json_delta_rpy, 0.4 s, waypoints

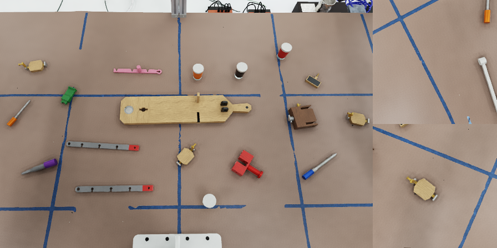R 443 -722 184, -2 2 -100, 36 -93 -2, 87. L 372 791 210, -3 3 -100, -46 -89 -1, 47. Camera 173 -11 813, 35 -2 -94, -2 -100 2

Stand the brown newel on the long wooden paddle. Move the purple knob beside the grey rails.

{"right": {"position": {"x": 22.4, "y": 137.0, "z": -54.6}, "rotation": {"roll": -1.8, "pitch": 0.7, "yaw": 35.9}}, "left": {"position": {"x": -9.1, "y": -82.5, "z": -31.8}, "rotation": {"roll": 0.9, "pitch": 1.0, "yaw": -46.9}, "grip": 0.52}}
